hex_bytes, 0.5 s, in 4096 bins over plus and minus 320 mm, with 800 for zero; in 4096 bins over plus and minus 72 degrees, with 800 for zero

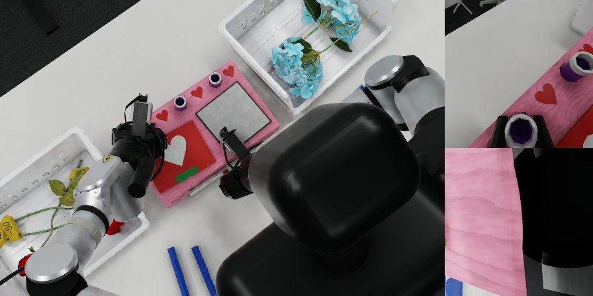R 29 1307 167, -39 92 -2, 77 34 54, 2. L -182 1236 285, 9 74 66, 99 -1 -13, 28. Camera 1354, 0 98 19, 100 0 0

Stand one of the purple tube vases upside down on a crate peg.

7E57D97838037FF8008938418067B68097F5801FFF
